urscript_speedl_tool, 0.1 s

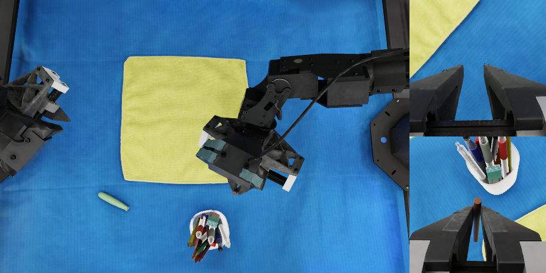R 64 594 51, -20 79 -59, -87 14 48, 5. L -245 623 164, 37 93 0, -67 27 -70, 17. Camera 791, 1 98 22, 100 -2 0

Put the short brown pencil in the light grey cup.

speedl(in_tool([0.102, 0.060, 0.118, -0.45, 0.98, -0.34]), a=5) # right
rq_move(255) # right
speedl(in_tool([0.000, 0.000, 0.000, 0.00, 0.00, 0.00]), a=5) # left
rq_move(189) # left
